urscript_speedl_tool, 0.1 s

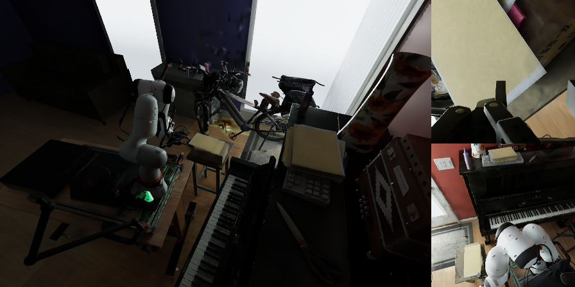R -237 1085 1134, 69 69 21, -65 72 -24, 53. Camera 1102, 0 70 71, 100 0 0

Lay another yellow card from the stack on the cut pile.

speedl(in_tool([0.003, -0.025, 0.034, 0.26, 0.00, 0.02]), a=5)
rq_move(102)
